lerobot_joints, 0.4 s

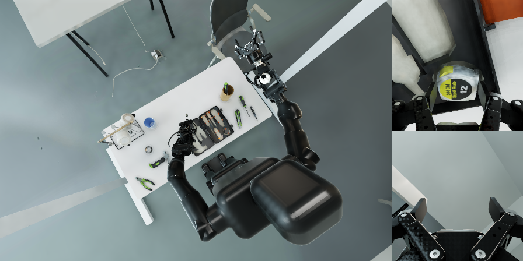R joints 53 -29 61 36 3 21 9, 659 -405 470, 96 4 27, -19 -64 75, 88. L joints -68 -1 15 -43 57 -27 19, 446 93 30, 29 -13 -95, 36 93 -2, 60. Camera 259 119 1180, 13 -7 -99, -53 -85 -1
{"right_j1.pos": 53.3, "right_j2.pos": -28.5, "right_j3.pos": 61.0, "right_j4.pos": 35.7, "right_j5.pos": 2.7, "right_j6.pos": 21.4, "right_j7.pos": 9.0, "right_grip.pos": 100, "left_j1.pos": -67.6, "left_j2.pos": -1.2, "left_j3.pos": 15.1, "left_j4.pos": -42.8, "left_j5.pos": 57.1, "left_j6.pos": -27.3, "left_j7.pos": 19.3, "left_grip.pos": 68}

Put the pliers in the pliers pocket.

{"right_j1.pos": 53.3, "right_j2.pos": -28.5, "right_j3.pos": 61.0, "right_j4.pos": 35.7, "right_j5.pos": 2.7, "right_j6.pos": 21.4, "right_j7.pos": 9.0, "right_grip.pos": 100, "left_j1.pos": -71.3, "left_j2.pos": 9.0, "left_j3.pos": 12.9, "left_j4.pos": -58.6, "left_j5.pos": 52.7, "left_j6.pos": -25.8, "left_j7.pos": 27.3, "left_grip.pos": 84}
